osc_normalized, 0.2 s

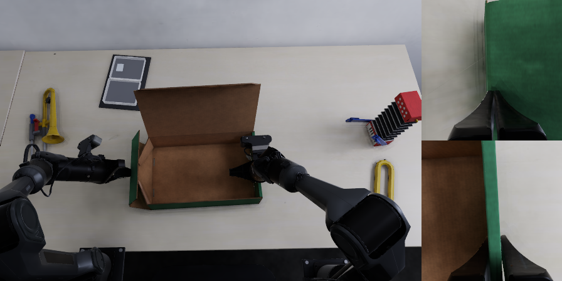R 279 -112 43, 21 1 -98, 10 -99 1, 8. L 249 255 86, 20 -63 -75, 9 -75 65, 0. Camera 9 -2 911, 39 3 -92, 5 -100 -1

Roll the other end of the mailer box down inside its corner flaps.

[0.000, 0.000, 0.000, 0.000, 0.000, 0.000, 1.00, 0.000, 0.000, 0.000, 0.000, 0.000, 0.000, 1.00]
